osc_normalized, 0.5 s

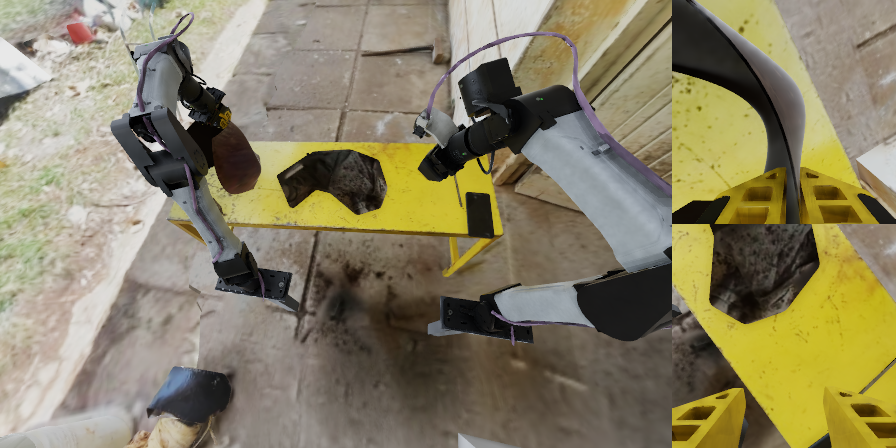R 287 -119 237, 33 40 -86, 85 -51 9, 45. L 423 468 186, 32 -5 -95, 87 -37 31, 5. Camera -116 -9 707, 42 15 -90, 17 -98 -8

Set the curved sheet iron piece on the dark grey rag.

[0.000, 0.000, 0.000, 0.000, 0.000, 0.000, 0.04, 0.012, 0.000, 0.110, -0.004, 0.000, 0.001, 1.00]
